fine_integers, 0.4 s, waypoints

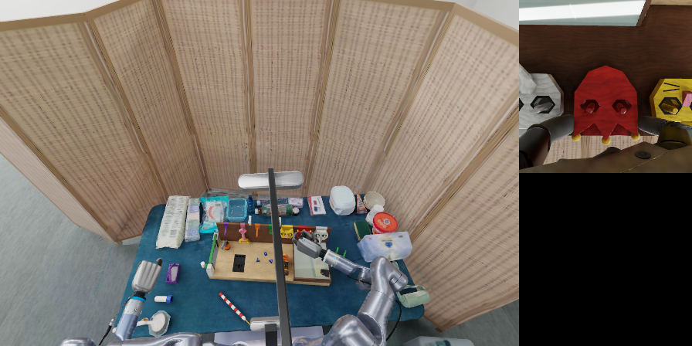R 484 -196 192, 87 -9 -48, 10 99 -1, 62, tips -15 88 131, -23 143 135, -28 81 85, -45 82 78, -63 85 73. L 319 463 248, 47 21 -86, 84 -39 37, 71, tips -1 80 135, 12 144 149, 16 84 79, 34 90 74, 51 88 66. Camera -105 22 1252, 69 -2 -73, -5 -100 -2
48447,-19633,19192,1006,20653,-682,6246,-1521,8769,13136,-2288,14327,13486,-2815,8150,8531,-4500,8227,7755,-6308,8511,7251,31879,46278,24801,24099,16693,8035,7103,-133,7957,13522,1198,14367,14912,1619,8410,7917,3411,8951,7358,5144,8772,6638

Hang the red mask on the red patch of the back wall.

46406,-19444,19054,1005,20627,-687,7297,-1530,8723,13174,-2280,14430,13479,-2814,8150,8527,-4500,8227,7754,-6308,8511,7251,34050,46419,21070,23765,17872,5128,7816,-134,7960,13519,1204,14329,14914,1619,8410,7917,3411,8951,7358,5144,8772,6637
